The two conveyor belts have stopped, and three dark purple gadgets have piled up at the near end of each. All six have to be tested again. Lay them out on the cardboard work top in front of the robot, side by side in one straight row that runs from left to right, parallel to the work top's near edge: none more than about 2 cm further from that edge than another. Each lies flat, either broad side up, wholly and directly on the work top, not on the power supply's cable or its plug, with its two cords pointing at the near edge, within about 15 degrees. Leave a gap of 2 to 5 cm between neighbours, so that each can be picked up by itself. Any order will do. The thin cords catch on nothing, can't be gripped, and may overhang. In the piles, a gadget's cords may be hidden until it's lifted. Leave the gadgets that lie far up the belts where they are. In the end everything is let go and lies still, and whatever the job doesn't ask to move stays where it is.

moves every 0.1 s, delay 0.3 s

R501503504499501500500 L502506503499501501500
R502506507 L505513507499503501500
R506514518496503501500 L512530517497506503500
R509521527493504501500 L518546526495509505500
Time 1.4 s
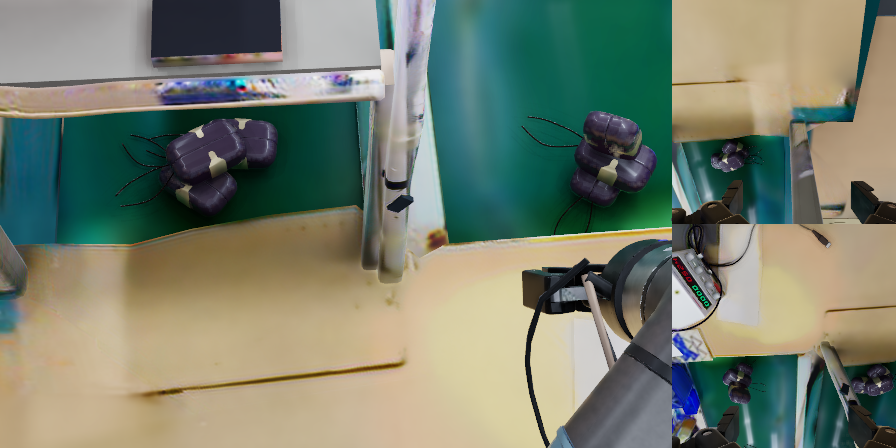C564 R555697335497588547400500495087 L410695325497588548400500494088

R514532540490506502500 L525565536493513506500
R517540551487508502500 L531580543491516507500
R520546560485510502500 L534590548490519508500
R522551566484511502500 L537597551489520508500
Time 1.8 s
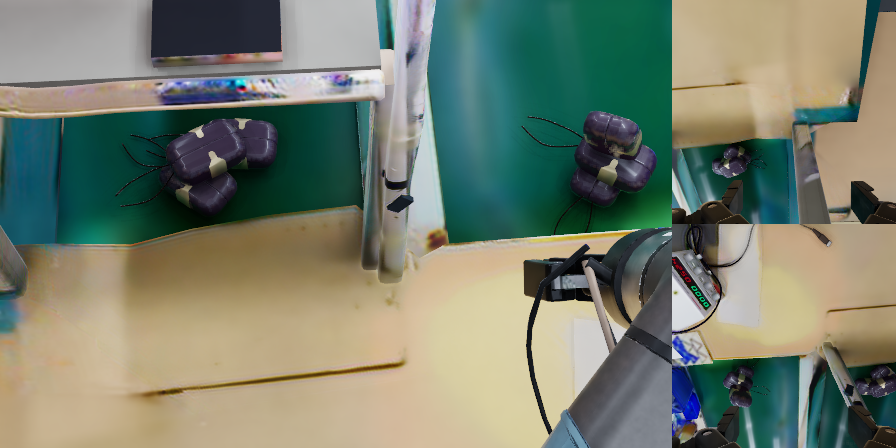C564 R556699338498589545400499497087 L412701328497589546400498498088

R523554570483512501500 L538600553489521508500
R524556572483512501500 L539601553489522508500
R524557573483512500500 L539602553489522507500
R524557573483512500500 L539602553489522507500
